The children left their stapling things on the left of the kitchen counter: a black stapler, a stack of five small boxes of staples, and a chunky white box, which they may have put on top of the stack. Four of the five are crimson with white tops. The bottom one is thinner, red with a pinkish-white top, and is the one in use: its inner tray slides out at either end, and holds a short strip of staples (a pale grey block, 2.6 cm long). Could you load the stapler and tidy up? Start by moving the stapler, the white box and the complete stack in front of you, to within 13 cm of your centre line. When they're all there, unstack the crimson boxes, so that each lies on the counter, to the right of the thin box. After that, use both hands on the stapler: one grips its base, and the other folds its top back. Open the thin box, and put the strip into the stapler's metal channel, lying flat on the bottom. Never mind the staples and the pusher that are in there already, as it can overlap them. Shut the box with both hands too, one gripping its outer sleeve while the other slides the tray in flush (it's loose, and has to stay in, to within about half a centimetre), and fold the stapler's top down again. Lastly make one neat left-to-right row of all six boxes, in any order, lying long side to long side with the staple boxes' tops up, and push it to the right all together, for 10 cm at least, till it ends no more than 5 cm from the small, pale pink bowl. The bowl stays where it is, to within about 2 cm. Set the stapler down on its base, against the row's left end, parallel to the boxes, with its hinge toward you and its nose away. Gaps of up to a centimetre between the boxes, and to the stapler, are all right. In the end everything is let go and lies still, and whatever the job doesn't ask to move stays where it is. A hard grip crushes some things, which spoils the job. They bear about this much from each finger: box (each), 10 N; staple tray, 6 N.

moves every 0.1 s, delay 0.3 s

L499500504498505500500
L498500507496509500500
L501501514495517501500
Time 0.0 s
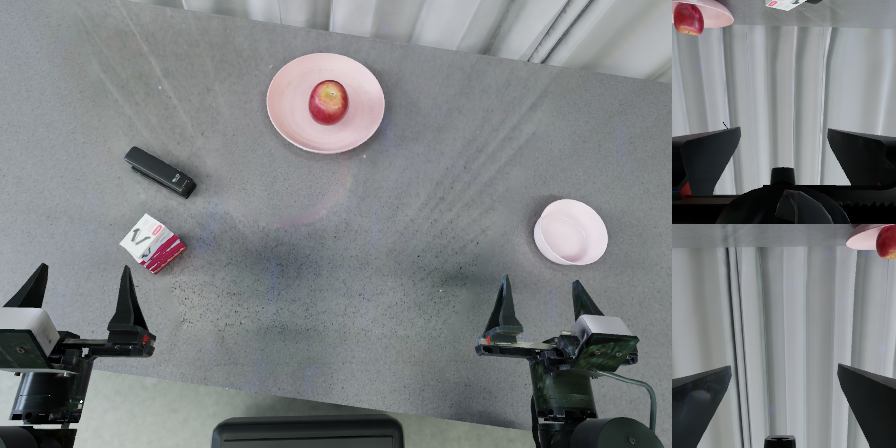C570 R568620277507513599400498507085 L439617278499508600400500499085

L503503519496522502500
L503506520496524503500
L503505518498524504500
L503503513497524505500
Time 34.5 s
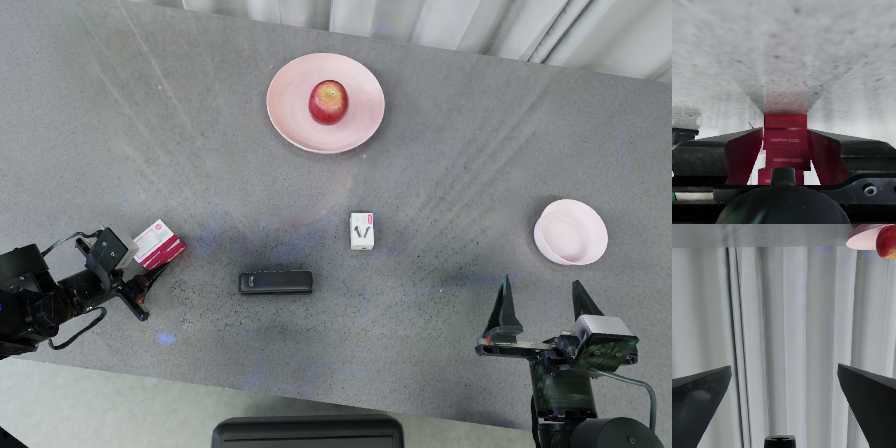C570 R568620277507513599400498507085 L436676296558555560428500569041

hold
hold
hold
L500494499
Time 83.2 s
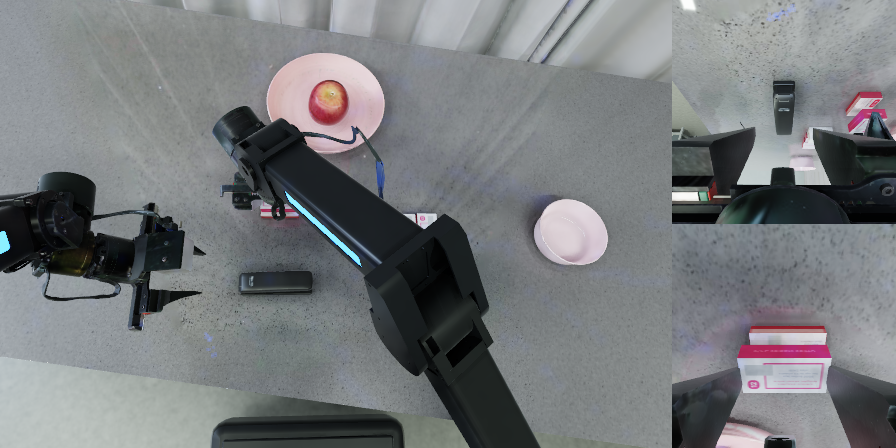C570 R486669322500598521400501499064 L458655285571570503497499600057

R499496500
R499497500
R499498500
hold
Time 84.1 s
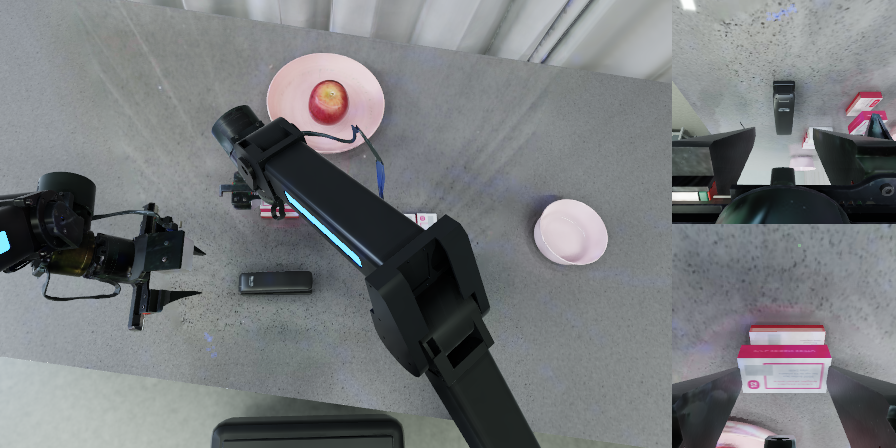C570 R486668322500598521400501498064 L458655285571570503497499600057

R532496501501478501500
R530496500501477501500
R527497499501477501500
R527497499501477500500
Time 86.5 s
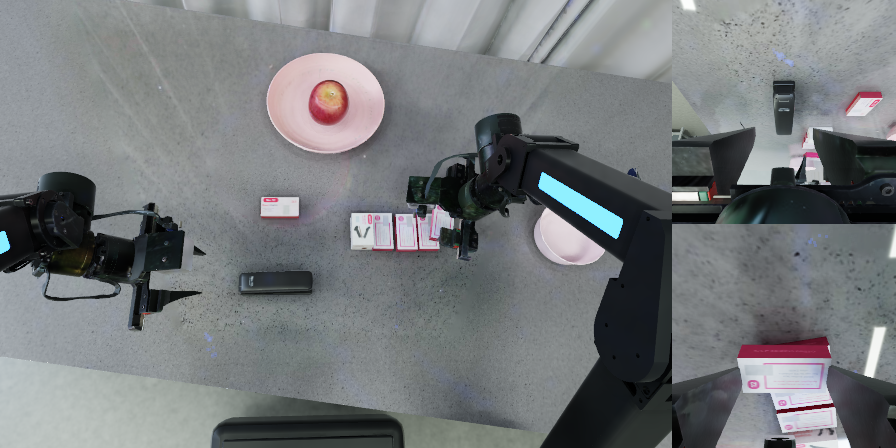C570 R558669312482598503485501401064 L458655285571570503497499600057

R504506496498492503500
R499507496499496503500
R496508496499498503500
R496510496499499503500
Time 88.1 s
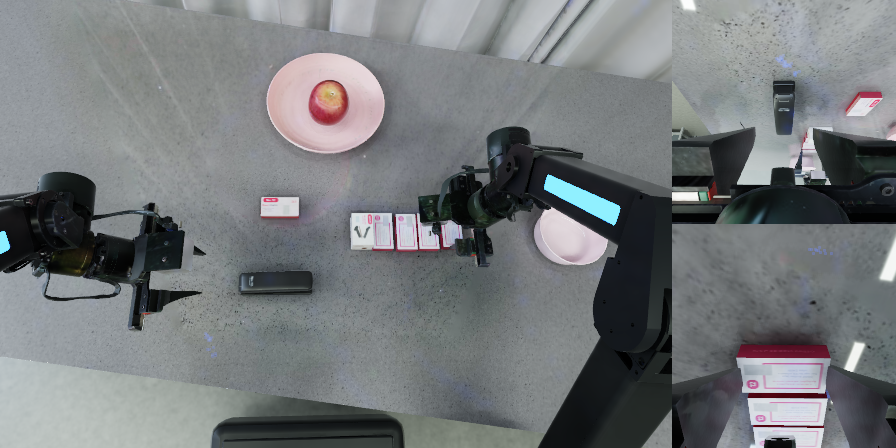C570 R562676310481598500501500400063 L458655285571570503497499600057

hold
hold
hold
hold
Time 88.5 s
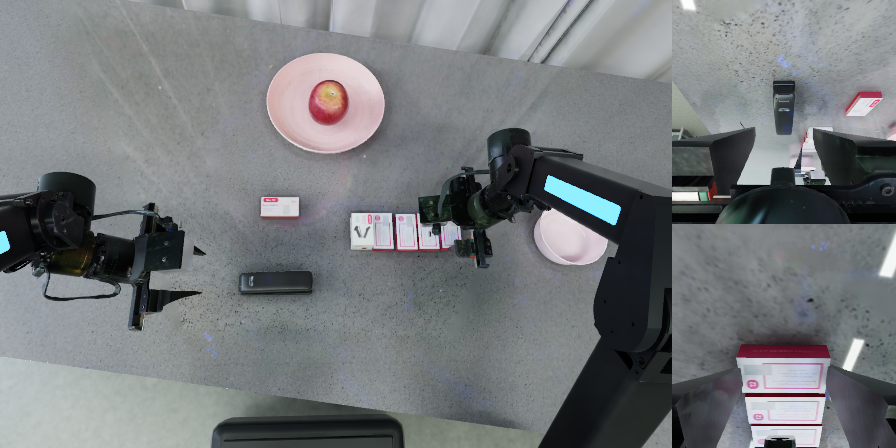C570 R561676310479598500501500400063 L458655285571570503497499600057

R500500500500500500514
R500500500500500500514
R500500500500500500508
hold
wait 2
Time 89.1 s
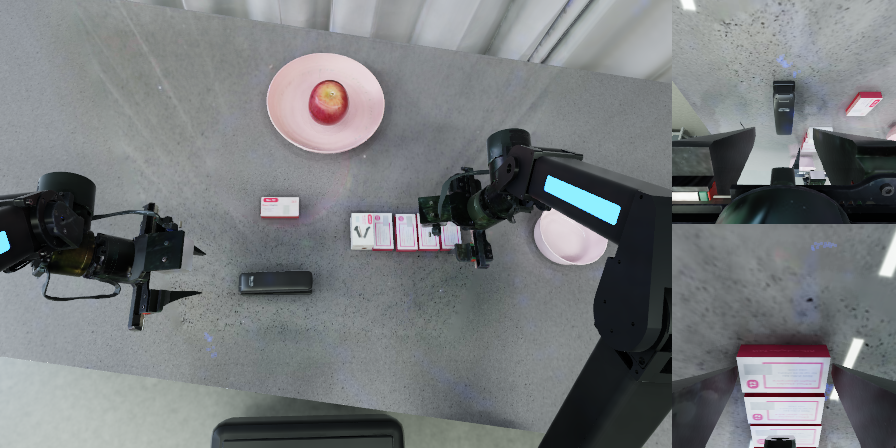C570 R561676310479598500501500400076 L458655285571570503497499600057

R497487498
R495473497500500501500
R482475492500500506500
R470485488499500511500
R463492483498500514500
R476494491500501509500
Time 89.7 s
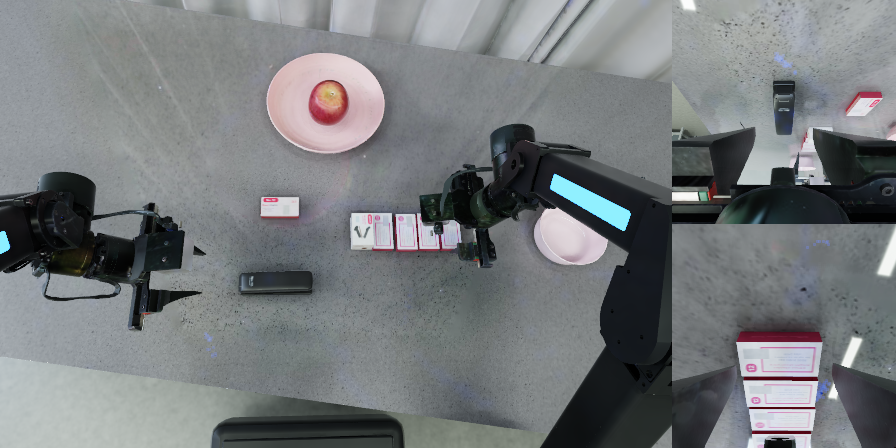C570 R560671309478598500501500400076 L458655285571570503497499600057

R476493494501501509500
R470493491501501510500
R462492487500500513500
R474494493500501510500
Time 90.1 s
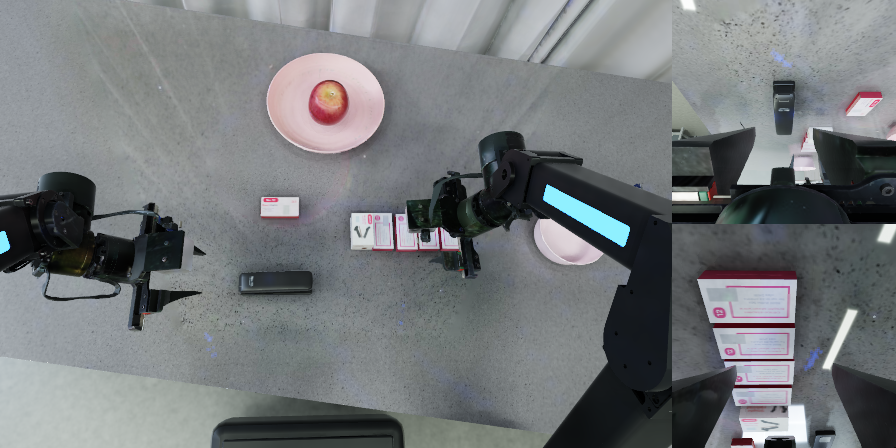C570 R549668304465594498502499400076 L458655285571570503497499600057

R475494493501501510477 L506501501
R470494490501501512477 L512502501
R462493487500500514487 L515503501
R474494493501501510500 L510502502
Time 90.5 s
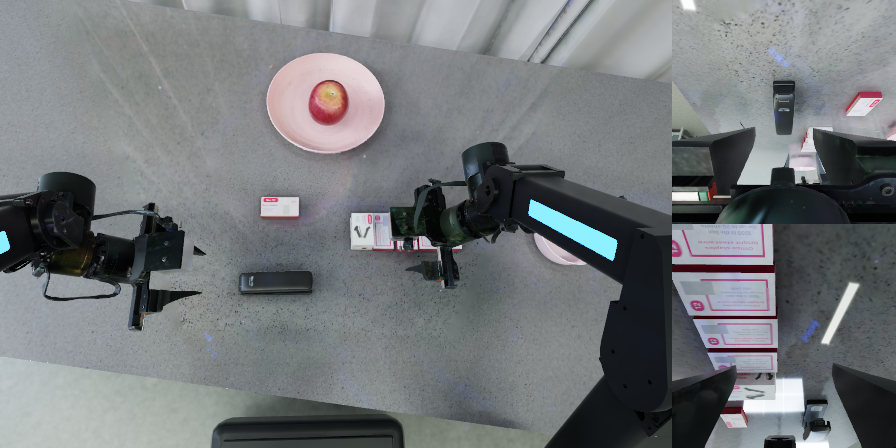C570 R539667300452588498502499400071 L458655285571570503497499600057

R474495494501501511500 L517503502
R469497492501501513500 L527504502
R466497489500501514500 L529504503
R467499490500501513500 L526504505
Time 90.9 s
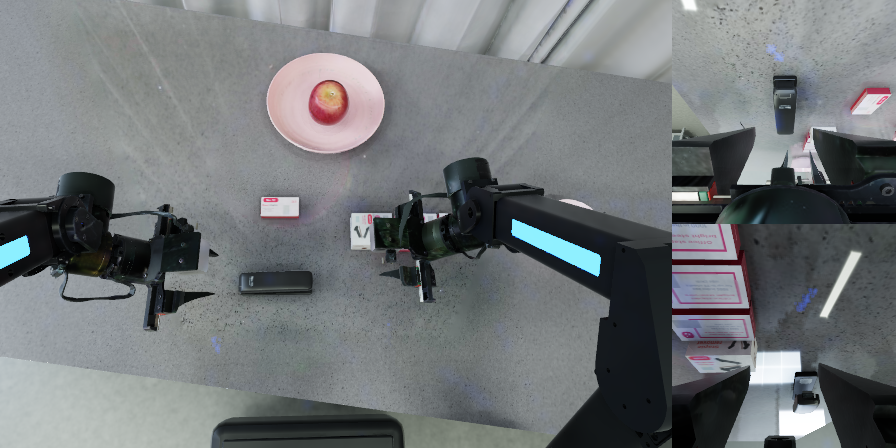C570 R528666295440580497502498400054 L463656284571571502497499600057

R469501492501501511500 L523504504
R472502493501501510500 L520504503
R477501495501501508500 L516503504
R483500498501501506500 L511503504
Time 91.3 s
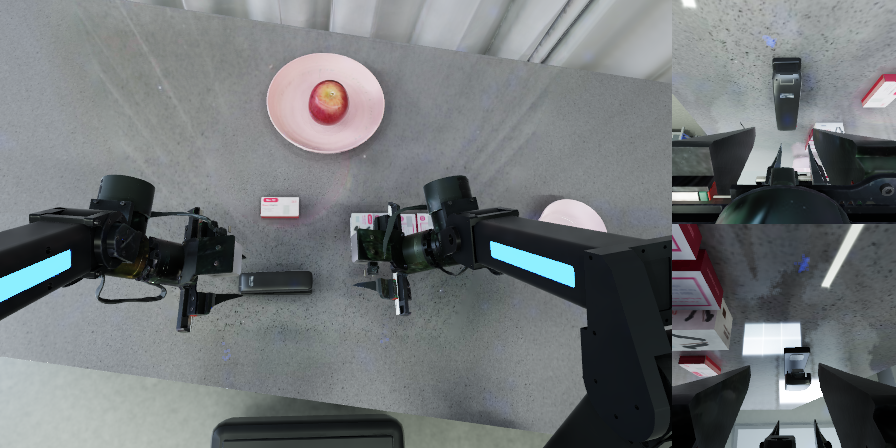C570 R516666290429570497502498400054 L473658284571570502498499600057

R486501499501501505500 L508504503
R489502499501501504500 L506504502
R490502499500500504500 L505504501
R491501499500500504500 L504503501
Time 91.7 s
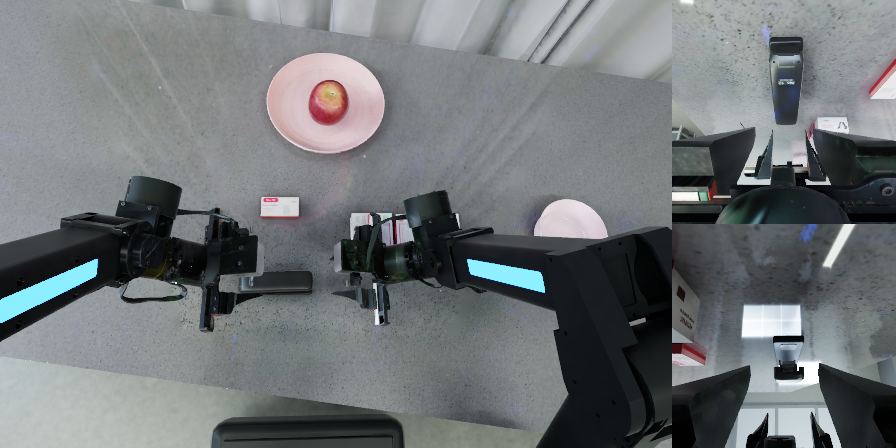C570 R508668287423563498502499400054 L480658284571570502498499600057

R491501499501500504500 L504503502
R491501499501501503500 L504503502
R492501499501501503500 L504503502
R494500500 L502503502
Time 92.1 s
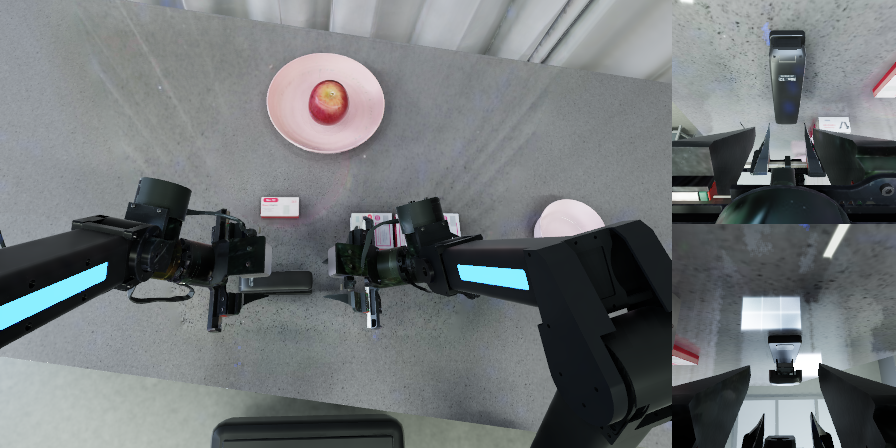C570 R505669286420560497502499400054 L482659284571570502497499600057

R496499501 L501503502
R497498502 L500503501
R498498501 L499502501
R498499501 L499502501
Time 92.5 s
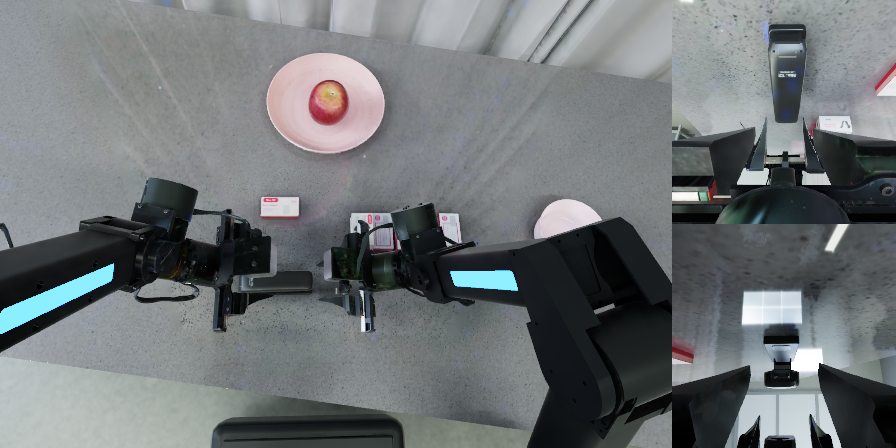C570 R503670285419558498502499400054 L483659284571570502497499600057

R498499501 L499502501
R499499501 L499502501
hold
hold
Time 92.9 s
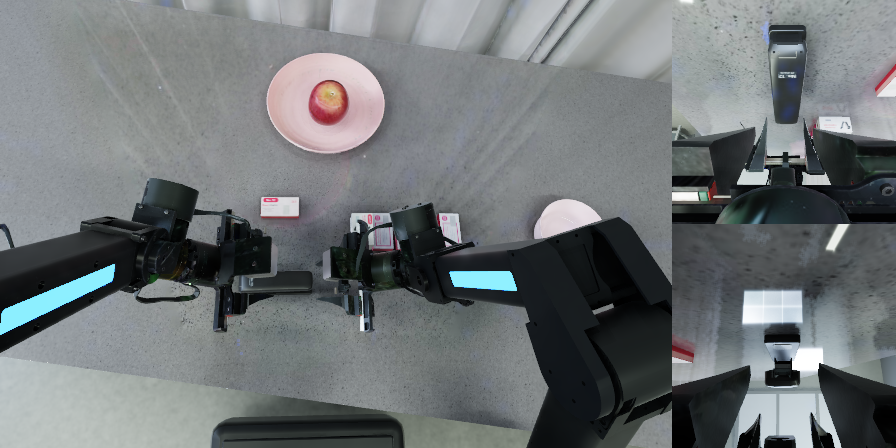C570 R503670286418558499502500400054 L483659284571570503497499600057

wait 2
R494506500 L504508501
R490512500 L507515501
R491511500 L506513501
R494508502501500500495 L505509502500500499494
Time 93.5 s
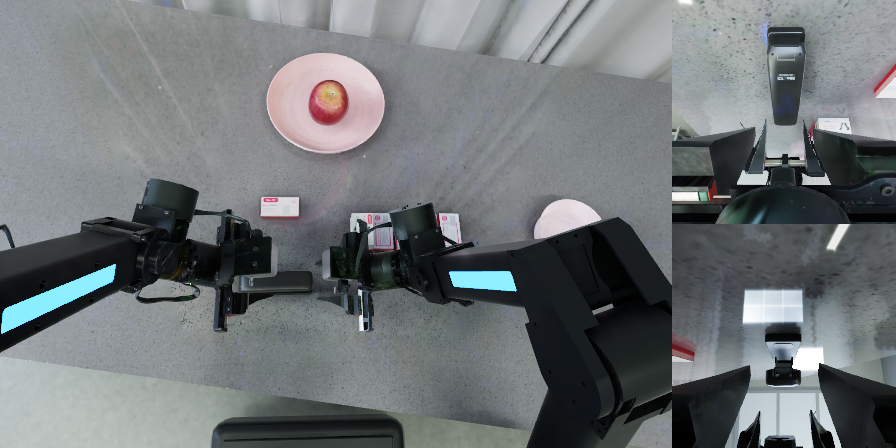C570 R502670286418557499501500400054 L483660285571571503497499600057

R494508503501501500495 L505509502500500499494
R495508502 L506508501
R495507502 L505506501
R496506503 L504506501
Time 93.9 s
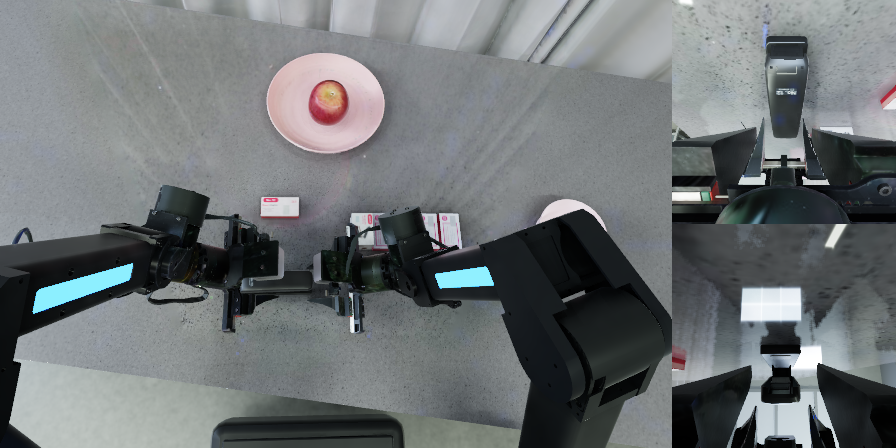C570 R499674285417556498502499400051 L485665285571571502497500600053

R496506503 L505506501
R496506502 L506506501
R496506502 L505505501
R498504502 L502502501
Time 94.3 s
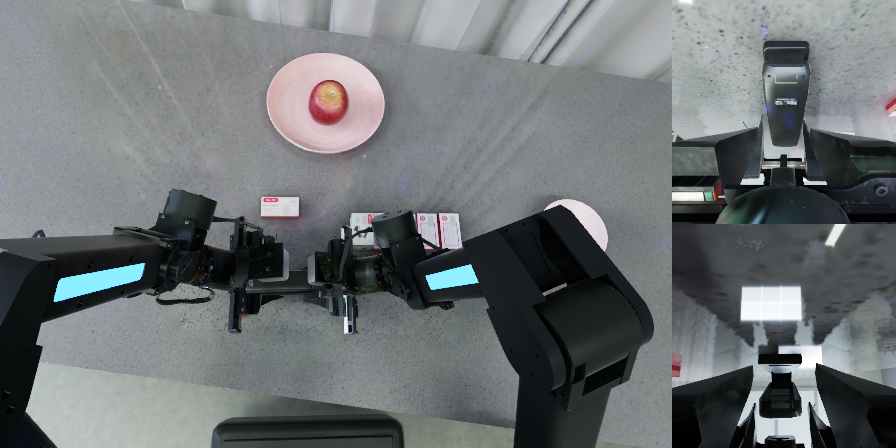C570 R497676285417556498502499400049 L487668285571570502497500600051

R500502503
R501502503501500498494 L501500500501500500494
R501502502501500498494 L500500500501500500494
R501503501500501498489 L500499501501500500489
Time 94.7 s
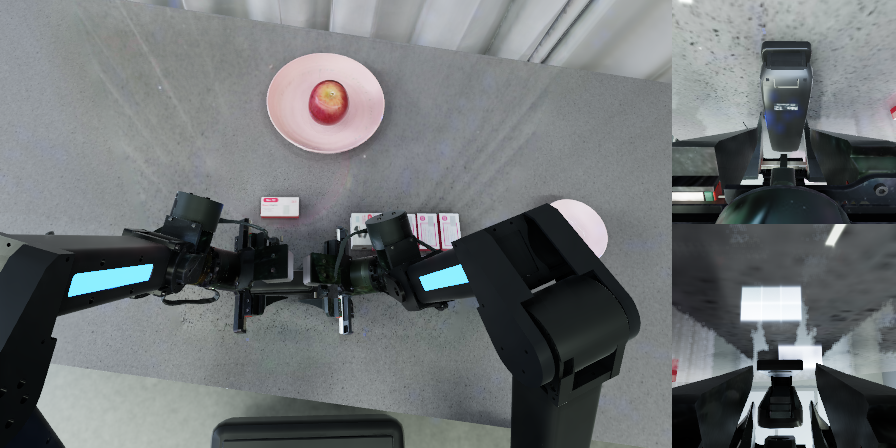C570 R495677285417556498502499400049 L488670285571570502497500600051

R501503501501501499489 L500499501500500500489
R501502502501501499489 L500499501500500500489
R502502502500500499489 L500499501500500500492
R502502501500500499490 L501499500500500500495
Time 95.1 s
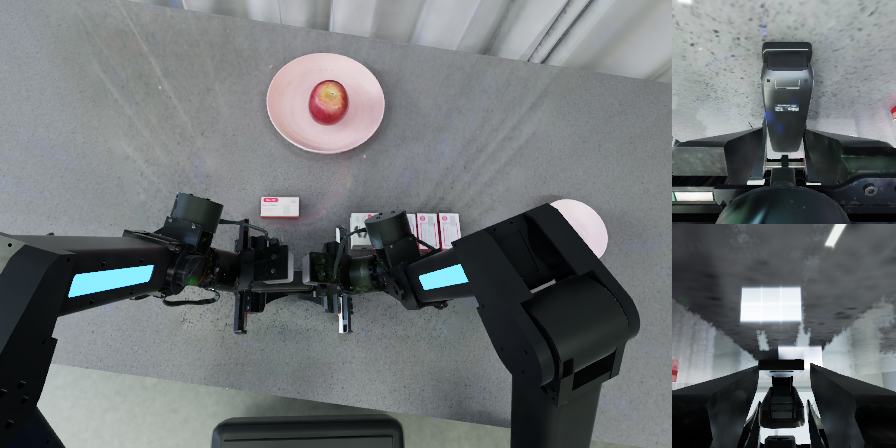C570 R495677285417556498502499400038 L488670285571570503497500600040

R502502501500501499494
R502502501500501499494
R502502501500501499494
R501502500500501499504 L500499500500500499507
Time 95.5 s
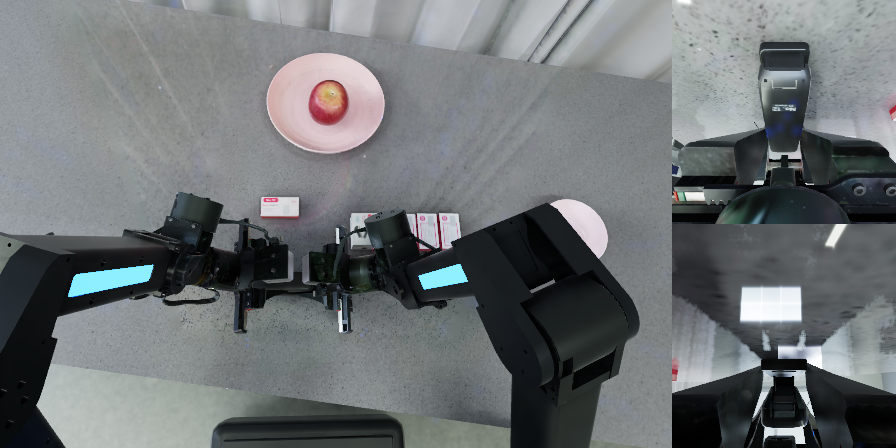C570 R495677286417556498502500400033 L488670285571571503496499600032

R501502500
R501502501
hold
hold
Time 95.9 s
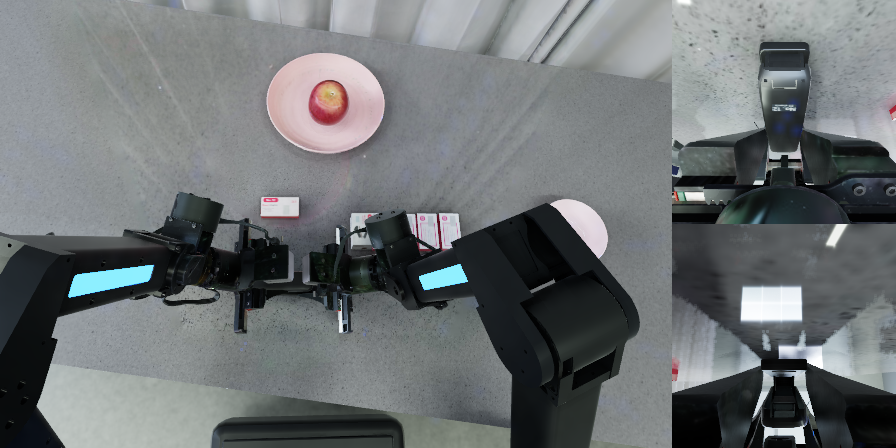C570 R495677286417556498502500400033 L488670285571571503497499600032

hold
hold
hold
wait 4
L498491499500500499500
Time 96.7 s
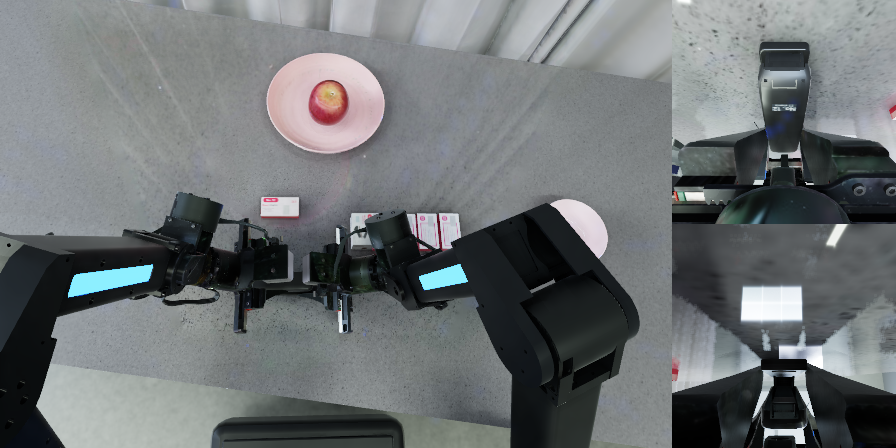C570 R495677286417556498502500400033 L488670285571570503497499600032

L496483499500500497500
L492478498500501496500
L488479498500501496500
L484481498500501496500
L482483497499501496500
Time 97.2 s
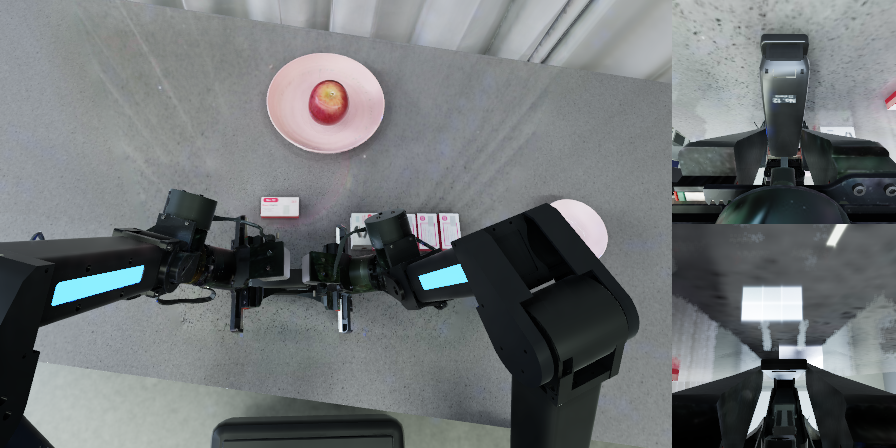C570 R495677286417556498502500400033 L487665285573568503496499600033

L480487497499500496500
L478489497500500497500
L476493497500501497500
L474496497500501497500
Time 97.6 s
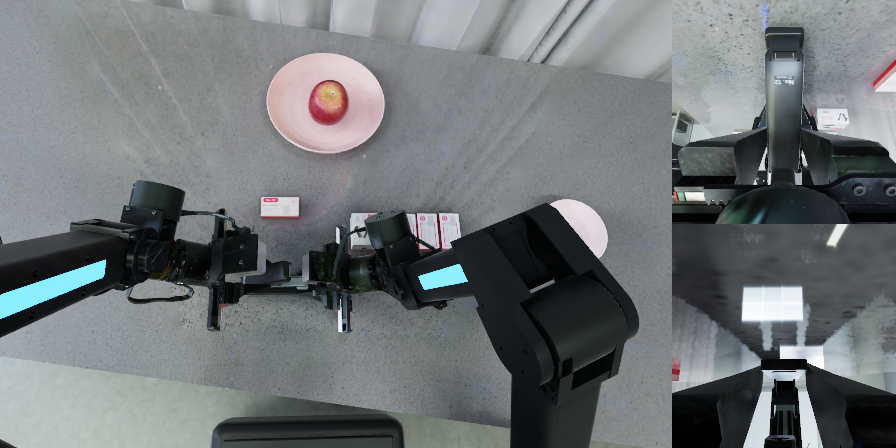C570 R495677286417556498502500400033 L481658285578562503496499600033

L474501497499501497500
L474504497499501498500
L474508497500501498500
L475512497500501498500
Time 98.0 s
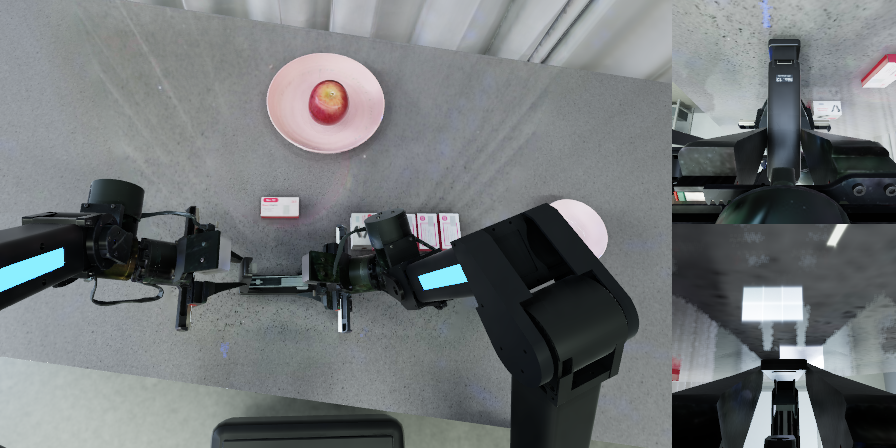C570 R495677286417556498502500400033 L473655285582557504496499600032

L483510498
L486511498500501501500
L486513498499501501500
L485514498499501501500
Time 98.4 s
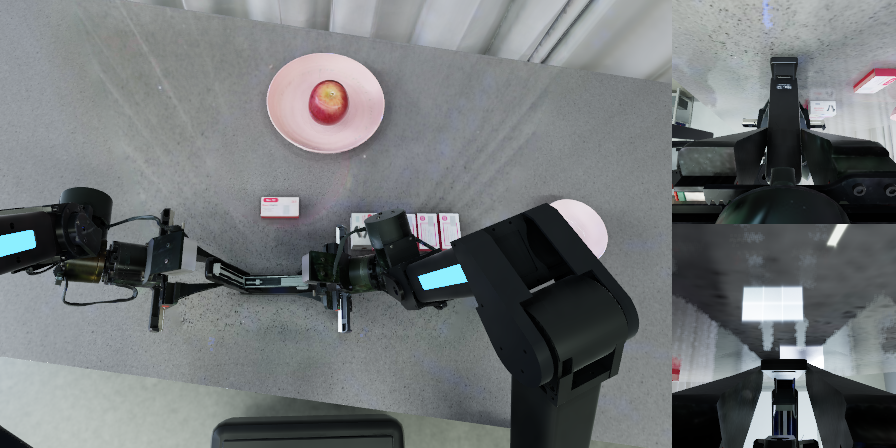C570 R495677286417556499502500400033 L465656285586551504495500600033

L488511498
L490511498500502502500
L491512498
L491512498499502502500
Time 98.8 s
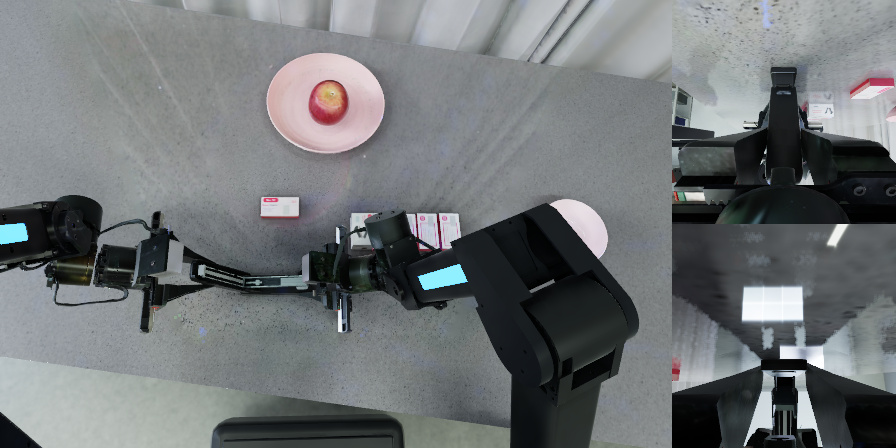C570 R495677286417556499502500400033 L461659285588548504495500600032

L492513498499502503500
L492514498499502503500
L492513498500502503500
L494511497499502504500
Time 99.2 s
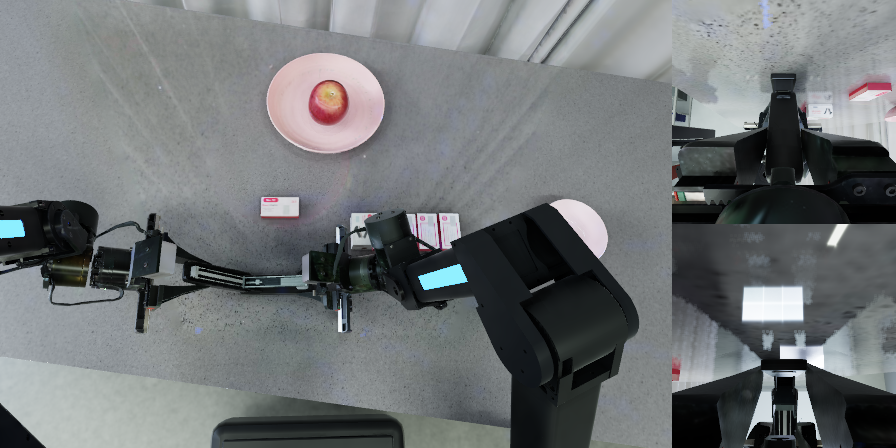C570 R495677286417556499501500400033 L459660285589545505495500600032

L496509497499502504500
L496508497499502504500
L496508497499502504500
L497508497499502504500
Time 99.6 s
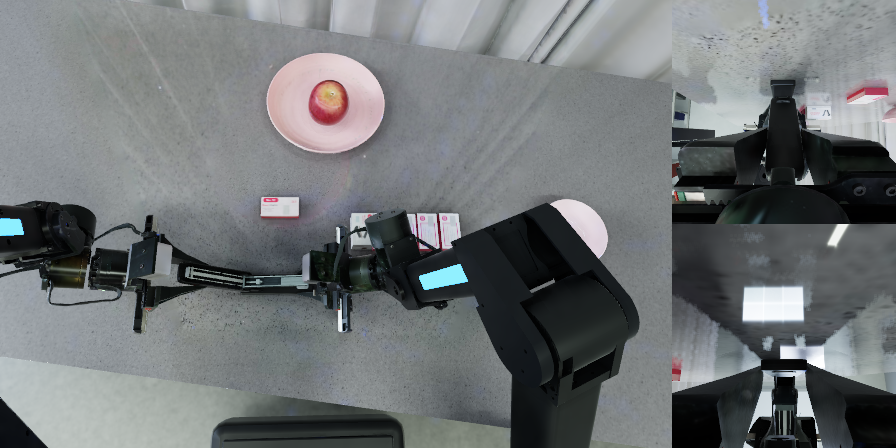C570 R495677286417556499501500400033 L458662285589544505494500600032

L497508497499502504500
L497508497499502504500
L498506497499502503500
L499503498
L500501498
L501500498
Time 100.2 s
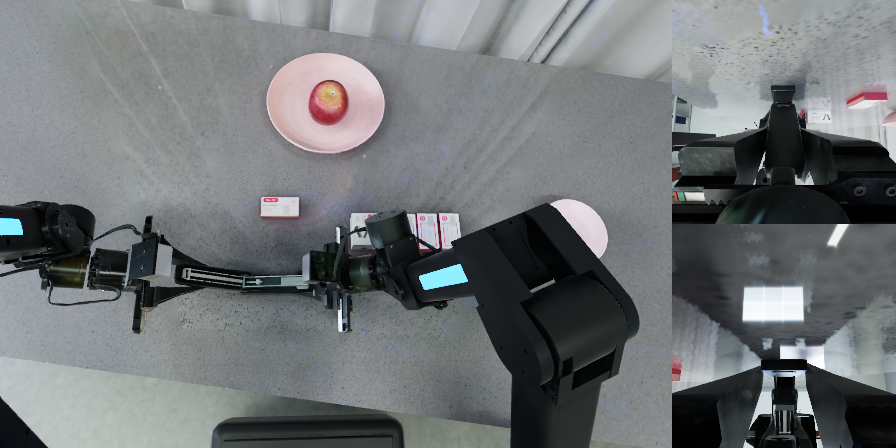C570 R495677286417556499501500400033 L457663285588546504495499600032

L501500498
L501500498
hold
hold
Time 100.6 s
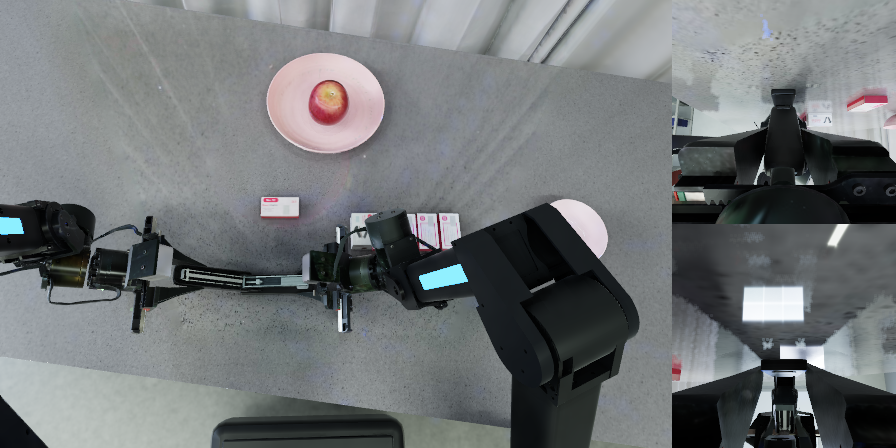C570 R495677286417556499501500400033 L457664285588548504496499600032

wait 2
R501500499500500499514 L501499499499500500517
R501500500500500499513 L501499499499500500517
R500501498499499500508 L500498502500499499510
R500501495 L499498503
R500500495 L500498503
R500500495 L500498503
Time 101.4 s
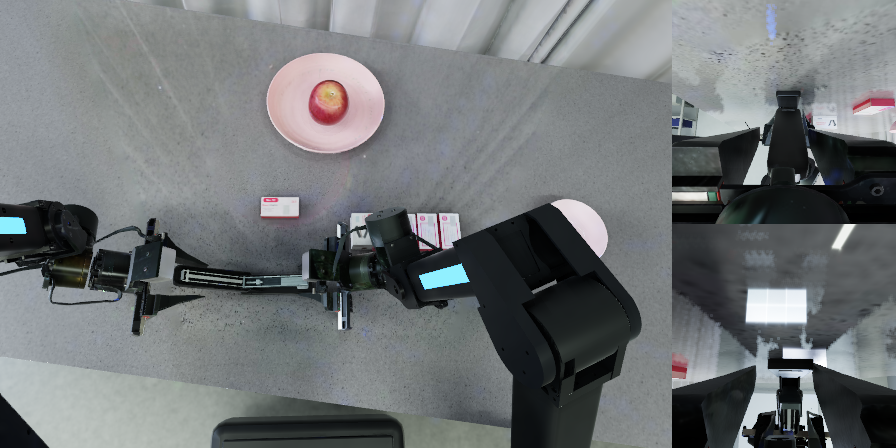C570 R495677287418557501501502400045 L457665284587549501498501600048

R508489495 L500484503
R516478495 L500470502
R516473503499498499500 L506466511
R507468511500496501500 L511470521
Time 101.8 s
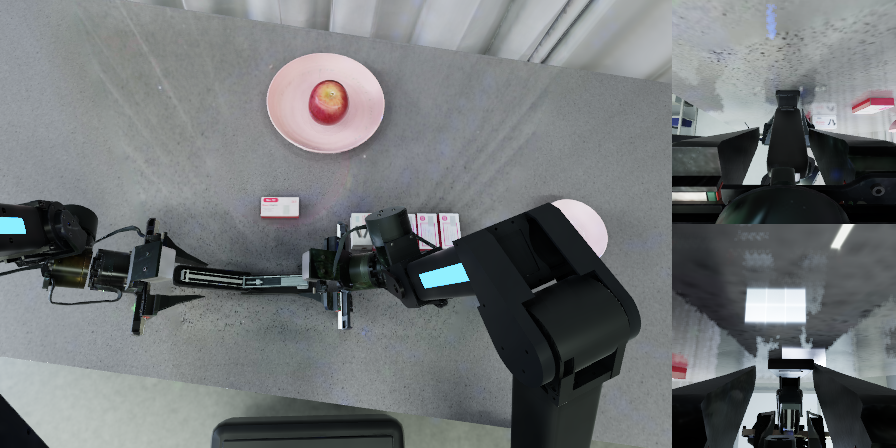C570 R496677287418558500501501400045 L457664284587548502497501600048

R501467514500495502500 L514474524
R499473518499496500469 L516484528500499498508
R496478522499496498468 L517494532500499498508
R494480525500497497481 L518499535500499499505
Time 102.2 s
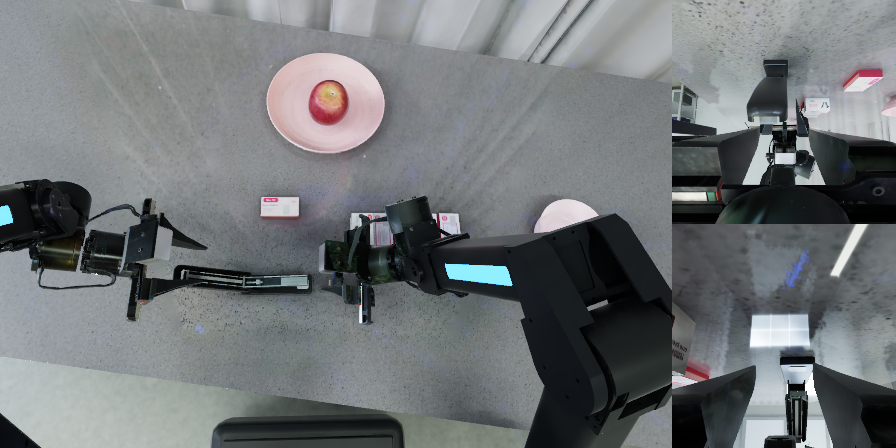C570 R506673290427569501498500400045 L459653289587548502498500600048

R494482524499497496500 L517508533
R494483524499497496500 L516515532
R494483525499497497500 L515520531
R490484514499497502500 L509511522
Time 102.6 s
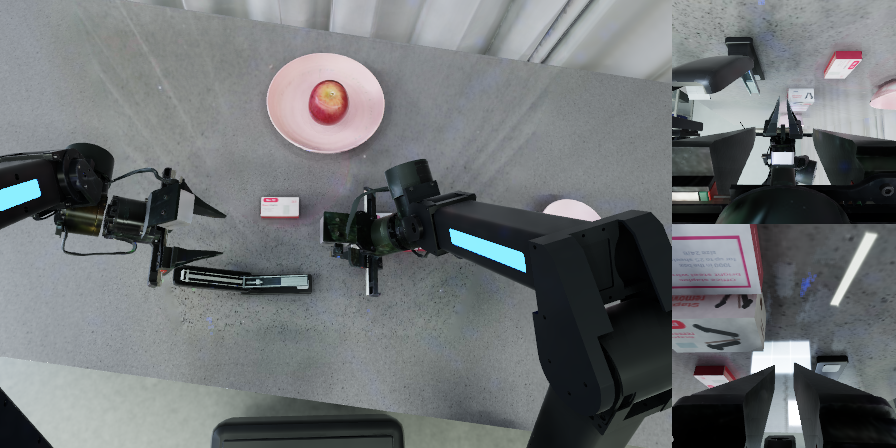C570 R510670300439580501499500400014 L466651300588548502497500600056

R489484513499498502500 L509512520
R488484517499498502500 L510516521501500498500
R487484520500498502500 L510518520
R486485514499498503500 L509514517
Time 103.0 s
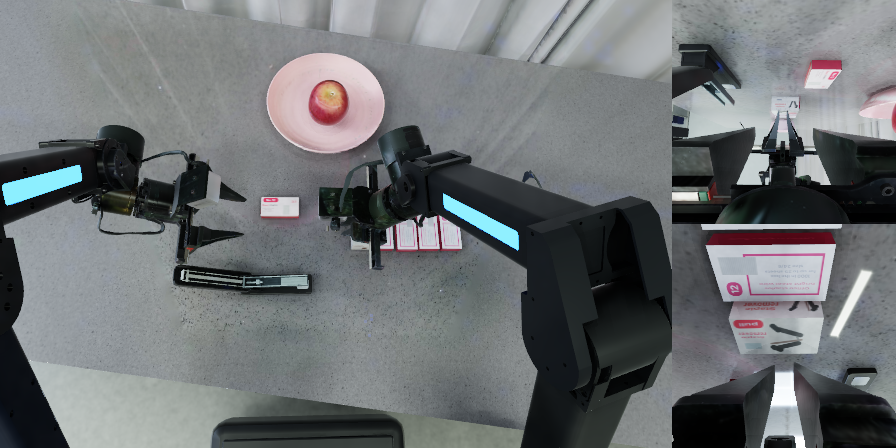C570 R514669309454589500500499400014 L471658310588548503497501600057

R485486510499498505500 L506509515
R483486508499498506500 L506507512
R483486507499499507500 L505506510
R482487506499499508500 L504506509
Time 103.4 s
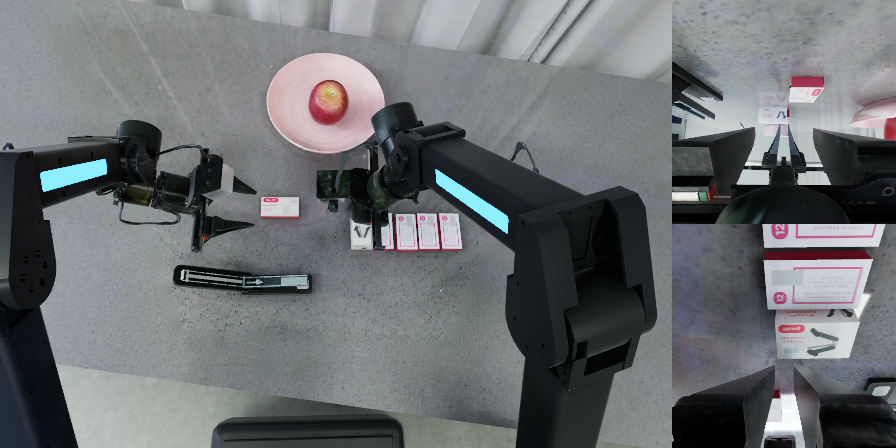C570 R516668316463593500500500400014 L474665315588547502497501600057

R481487505499499508500 L504505508
R481487505500499509500 L504505508
R481487505500498509500 L504504508
R481487506499499509500 L504504508
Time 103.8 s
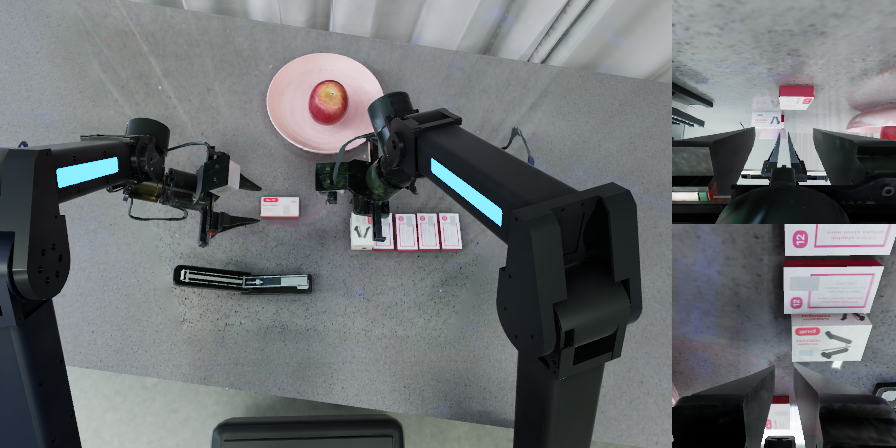C570 R517668318468595500500499400014 L476667317588547502497501600057

R480488504499499509500 L503503506
R480488501499499510500 L502501504
R479488500499499511500 L501500503
R478488500500499512500 L501499504
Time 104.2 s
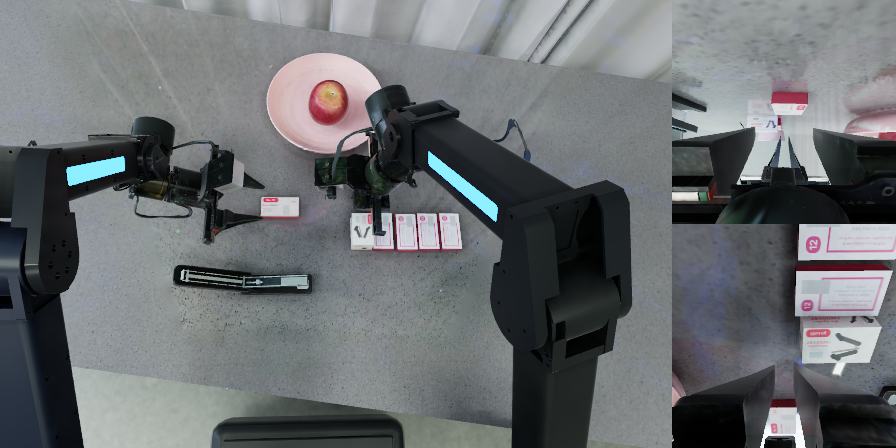C570 R518668321471596500500500400014 L477669319588547502497501600057

R478488501500499512500 L501499504
R478488500500499512500 L501499503
R480488500499499511500
R485491500499499509500
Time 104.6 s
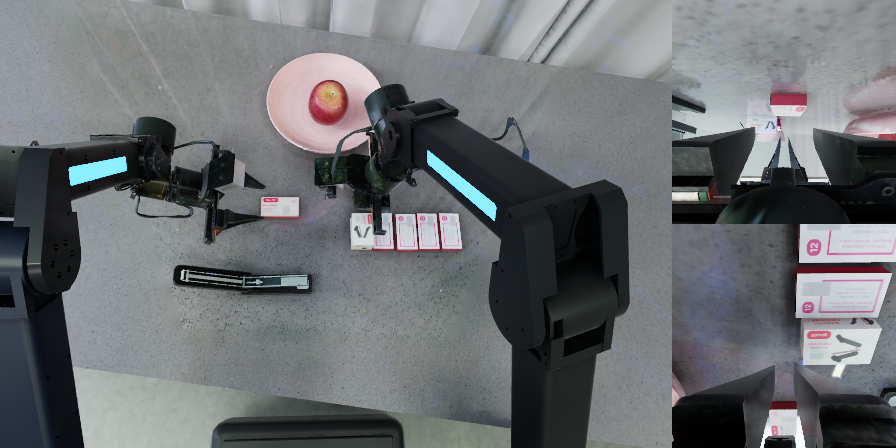C570 R518668320472596499500499400014 L477670319588547502497501600057

R490494499499499506500
R495497498499500504500
R497498499
R498499500
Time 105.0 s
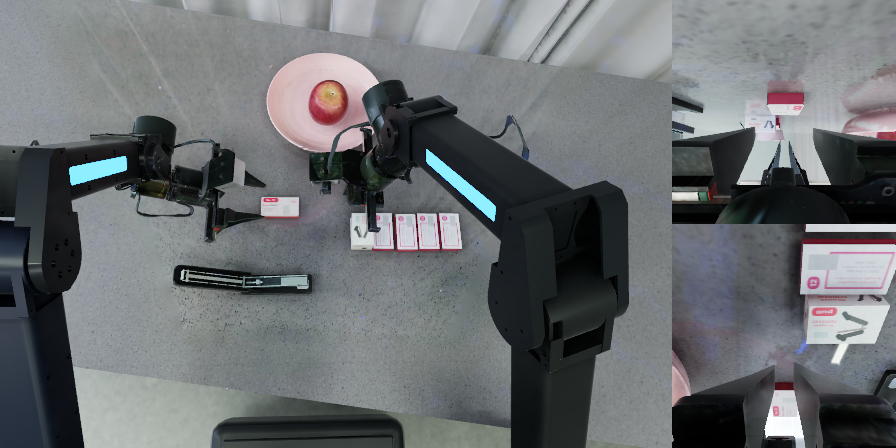C570 R514666321465594499501500400014 L477669320589546503497500600057

hold
hold
hold
L504509501500500500496
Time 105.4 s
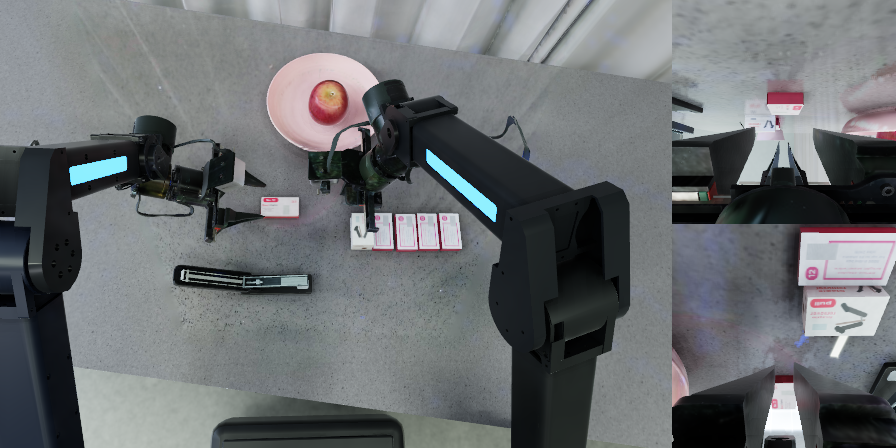C570 R513665321462593499501499400014 L477669320589546503497500600057

L507518501
L508520501500500500494
L506517501500500501494
L503509502501500501494
L501504502501500501494
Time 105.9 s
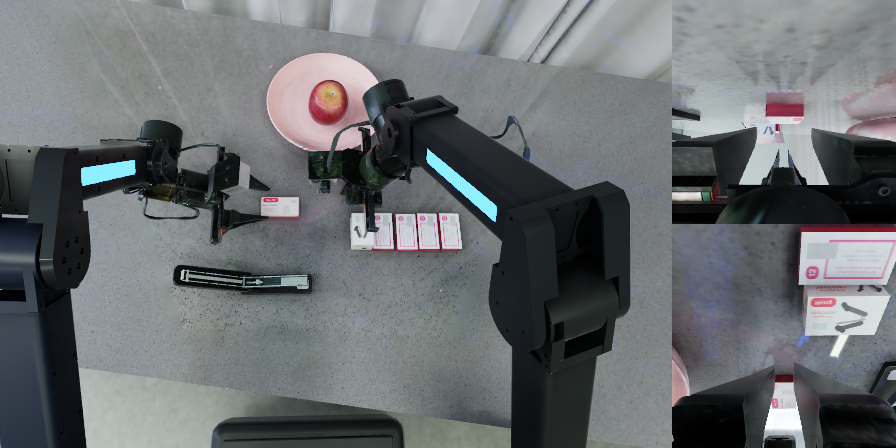C570 R513665321462593499501499400014 L479674320589546502497500600053

L499501501501499501494
L499501500500499501494
L499501499499500501494
L499501499500500501494
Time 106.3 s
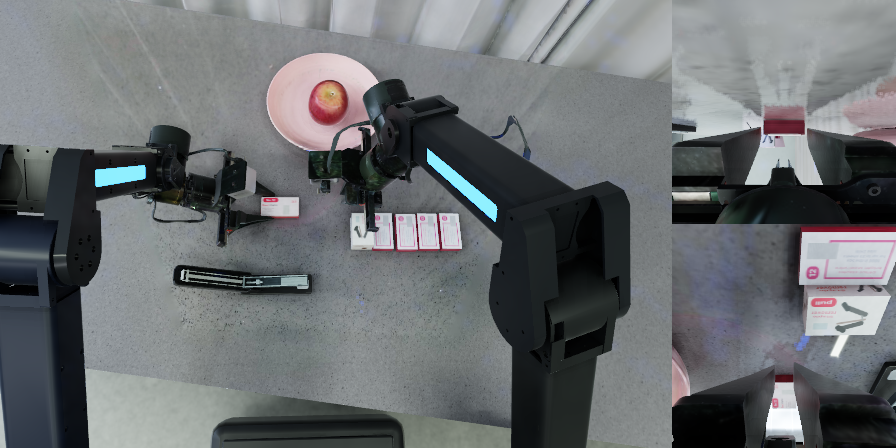C570 R513665321462593499501499400014 L481677320589546502497500600044

L499501500500500501495
hold
hold
hold
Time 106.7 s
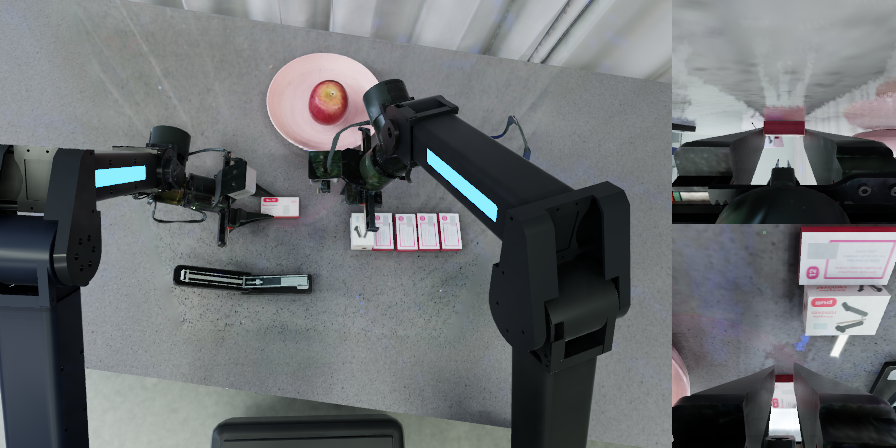C570 R513665321462593499501499400014 L481677320589546503497500600037

L499499500500500506500
L500496500500500511500
L501494500499499518500
L502492500498499520500
L503492499498499522500
